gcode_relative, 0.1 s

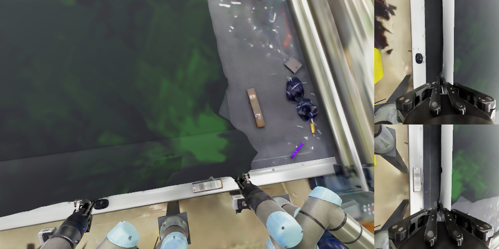R 250 -5 284, 34 1 -94, 94 0 34, 9. L 251 606 284, 33 0 -94, 94 0 33, 9. Camera 372 266 1057, 19 -11 -98, -14 -99 8

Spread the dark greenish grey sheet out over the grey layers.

T1 G91 G1 X-11.9 Y-0.1 Z-15.5 A0.0 B0.0 C0.0 S0.0
T2 G91 G1 X-12.1 Y-0.2 Z-15.9 A0.0 B0.0 C0.0 S0.4
